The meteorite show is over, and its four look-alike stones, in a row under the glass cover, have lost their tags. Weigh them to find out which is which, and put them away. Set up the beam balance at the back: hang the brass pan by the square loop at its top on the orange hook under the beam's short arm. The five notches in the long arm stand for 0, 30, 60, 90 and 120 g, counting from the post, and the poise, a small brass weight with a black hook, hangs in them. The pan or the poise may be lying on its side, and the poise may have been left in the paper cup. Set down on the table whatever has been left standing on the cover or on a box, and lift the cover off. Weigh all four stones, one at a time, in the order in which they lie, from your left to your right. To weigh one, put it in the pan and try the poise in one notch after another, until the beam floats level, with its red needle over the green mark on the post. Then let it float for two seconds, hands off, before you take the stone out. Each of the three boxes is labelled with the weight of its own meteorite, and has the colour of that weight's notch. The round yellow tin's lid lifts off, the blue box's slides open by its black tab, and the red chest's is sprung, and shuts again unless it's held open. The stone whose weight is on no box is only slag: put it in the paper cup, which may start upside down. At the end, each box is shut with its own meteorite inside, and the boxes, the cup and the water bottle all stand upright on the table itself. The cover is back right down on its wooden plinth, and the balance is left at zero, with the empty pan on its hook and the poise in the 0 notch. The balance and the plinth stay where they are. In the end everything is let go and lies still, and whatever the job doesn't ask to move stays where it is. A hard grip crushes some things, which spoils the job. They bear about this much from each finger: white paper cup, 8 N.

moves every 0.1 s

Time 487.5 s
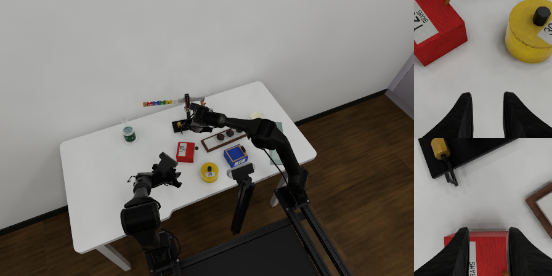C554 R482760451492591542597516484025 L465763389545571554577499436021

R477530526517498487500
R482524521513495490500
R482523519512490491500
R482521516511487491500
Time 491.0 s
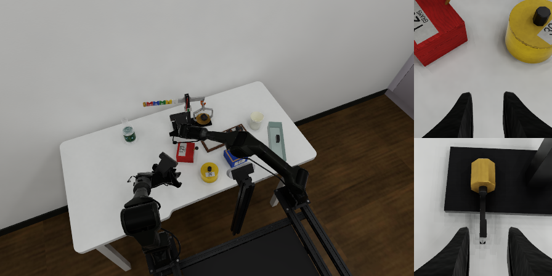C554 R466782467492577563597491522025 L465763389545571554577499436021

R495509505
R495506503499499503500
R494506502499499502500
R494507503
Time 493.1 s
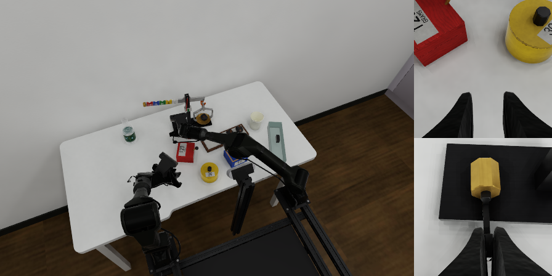C554 R465787470491578562597493523006 L465763389545571554577499436021

R499498501
R499498501
R499498501
R499498501
R499498501
R499498501
R499498501
R499498500
R499498500
R500487500
R500475500
R506465494494503503496
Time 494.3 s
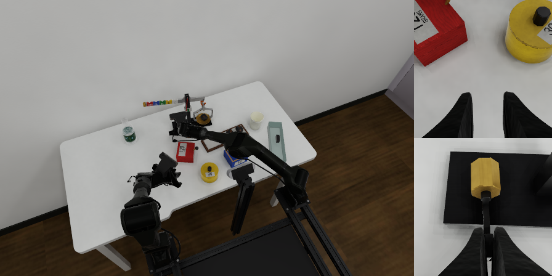C554 R464783470490578562597494523006 L465763389545571554577499436021

R512460487488505505496
R516464479482508507496
R519472475479508507496
R521481472477509506496
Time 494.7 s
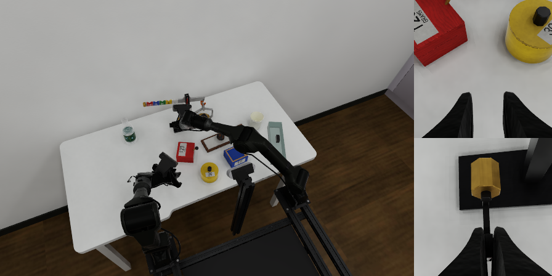C554 R467770464486586549599508515006 L465763389545571554577499436021

R521486469476508506496
R519487467476508506496
R517487465476508507496
R516487464476508507496
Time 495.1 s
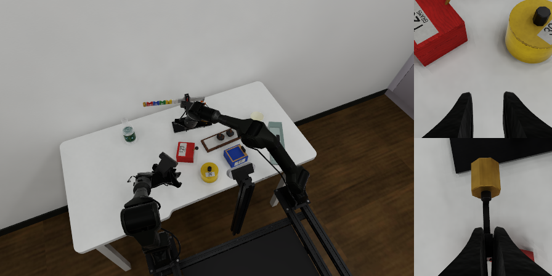C554 R473764456481594529598519502006 L465763389545571554577499436021

R514488462475508507496
R513489461475507506496
R512490461475507506496
R511490460474507506496
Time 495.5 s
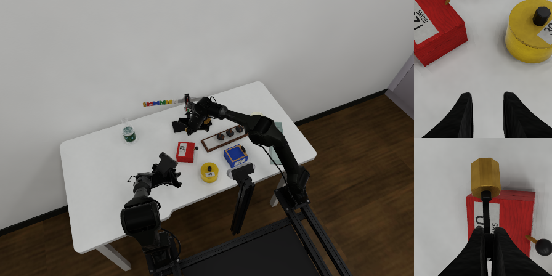C554 R476760444474596507596527488006 L465763389545571554577499436021

R510491460474507506496
R509492460474507505496
R508493460474506505496
R507495461473506504496
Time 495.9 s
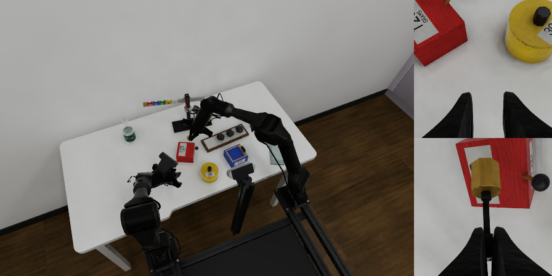C554 R479757433466593485592529473006 L465763389545571554577499436021

R506496461473507503496
R504500464473507502496
R503504465473508502496
R502512466473508500496
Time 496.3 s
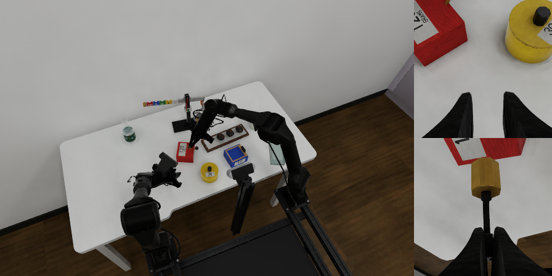C554 R479757422460585465588523458006 L465763389545571554577499436021

R501518468473509498496
R500525473477508496496
R499531479480507495496
R499534483483506494496
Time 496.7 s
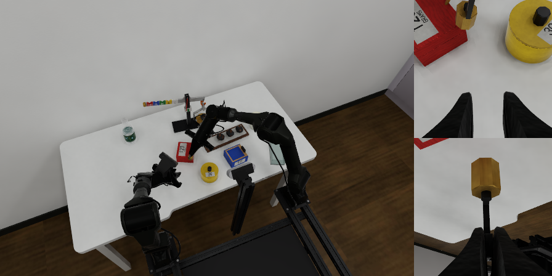C554 R479763415458577451584512447006 L465763389545571554577499436021

R500531486486505494496
R501526488489504495496
R502521489491503496496
R502519490492502496496
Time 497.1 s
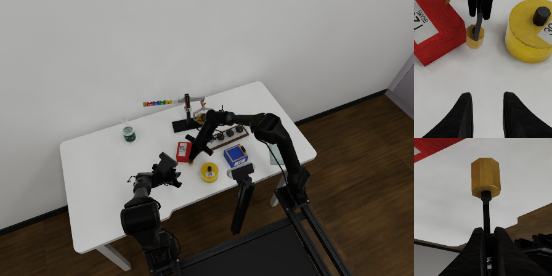C554 R479769413459574447582505443006 L465763389545571554577499436021

R502517491493502496496
R502517491493502496496
R502516491493501496496
R502516491493501496496
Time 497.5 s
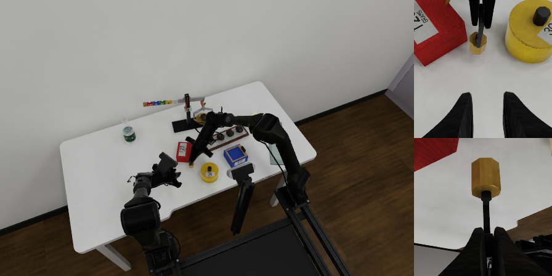C554 R479773412459574446581502442006 L465763389545571554577499436021

R503515492493501496496
R503511493494501497496
R503509493495501497496
R502508493495501498496
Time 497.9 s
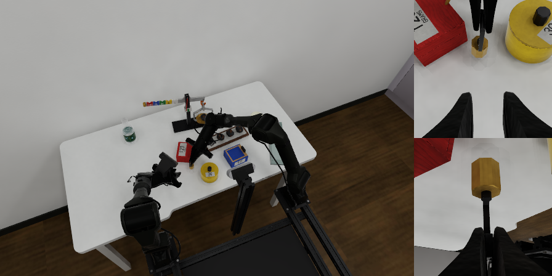C554 R479774412460573445581501441006 L465763389545571554577499436021

R502507493495501498496
R503507493495500498496
R503507493495500498496
R503506494496500498496
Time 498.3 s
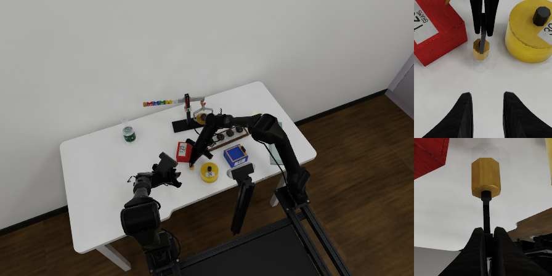C554 R480775411460572444580499440006 L465763389545571554577499436021

R502504495497500498496
R502501497
R501500498
hold
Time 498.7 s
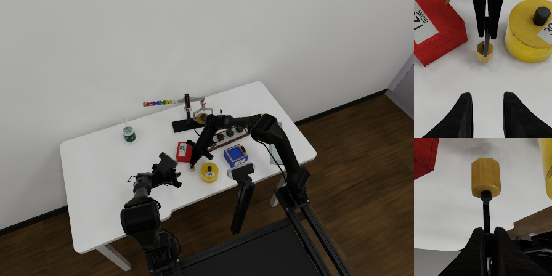C554 R480776410460572443580497441006 L465763389545571554577499436021

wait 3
R500503500
R500506500
R500508500
R499509501
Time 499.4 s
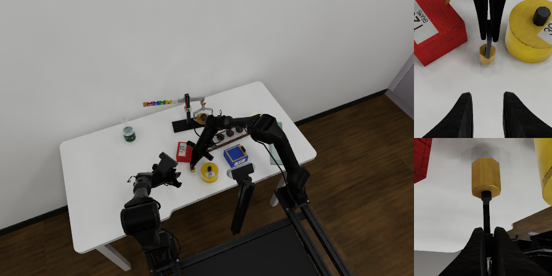C554 R480778410461571442580495440006 L465763389545571554577499436021

R498510502
R498509503
R498506503
R498504503
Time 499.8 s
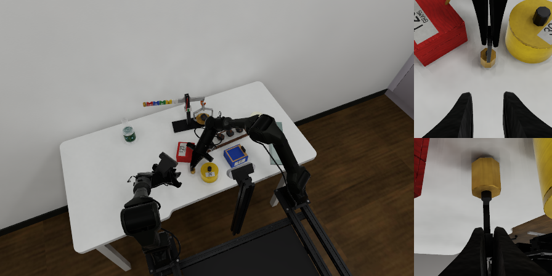C554 R480780409462571441580494441006 L465763389545571554577499436021

R498502503
R499501503
R499501503
R499501503
R498500502
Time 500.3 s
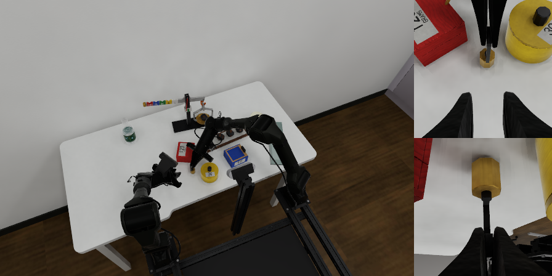C554 R480780410461571442580495441006 L465763389545571554577499436021

R499500502
hold
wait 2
R500500500501500500520 L495507495495499503500
R500500500501500500520 L490515490491497505500
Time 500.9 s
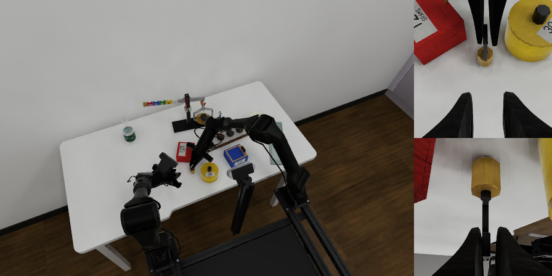C554 R480780410461572442580496440016 L465764388544573553577499436021

R500500500500500500514 L481523486486494510500
L473528484483492513500
L466529485484489516500
L462527487485489518500
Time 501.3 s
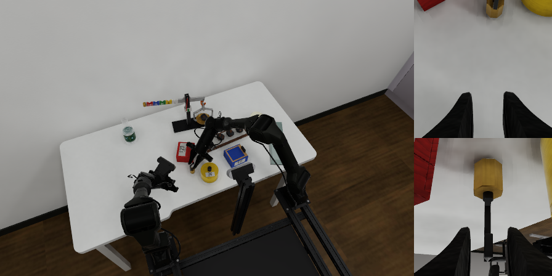C554 R480780410460572443580496440024 L457771382530586542582499443021

R507490507 L458522492489488520500
R514480515500500500500 L454518496492487521500
R520473520506501504500 L453510506498487521500
R524470525513503507500 L453505513502487522500
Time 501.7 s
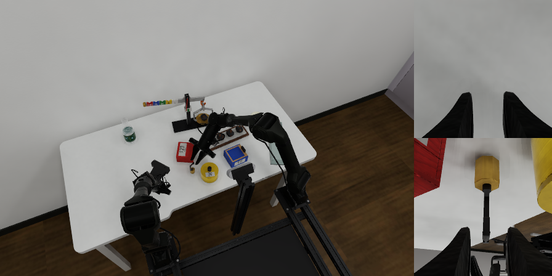C554 R484775414458572445579499439024 L444776379505593536588512455021

R521479522518502509527 L461496526510489519500
R515489521522501510527 L468489537516492517500
R509497518523499510514 L486483545522498509500
R506500518523498509500 L502480549524503503500
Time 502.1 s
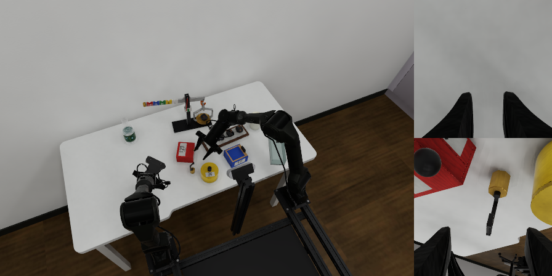C554 R489771421451578461578520441050 L435775388486587548588533466021

R503499514517499506500 L508484539519505500500
R501500514517499506500 L514483537518506498500
R501500515519499505500 L518481539519507497500
R501500513516499504500 L516484533517506497500
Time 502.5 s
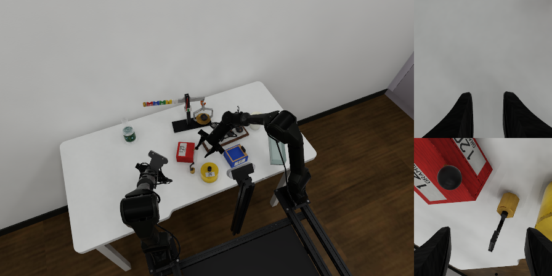C554 R491772425447581475578535448050 L439771398490577564587538468021

R500500514518498504500 L525484530516509494500
R500501514520497504500 L533485528514512490500
R500500511516497503500 L531488522511511491500
R499500513518497503500 L537492515507513489500
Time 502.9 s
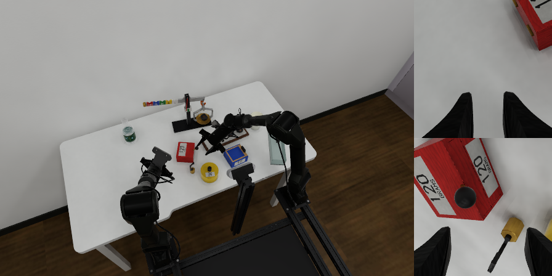C554 R491772429445583488578545457050 L446769405502568573587535465021

R500500515520497502500 L543496509504515487500
R500499512517497502500 L537498506502512488500
R500499514518497501500 L540501500499514487500
R501499516520496501500 L542504495496514485500
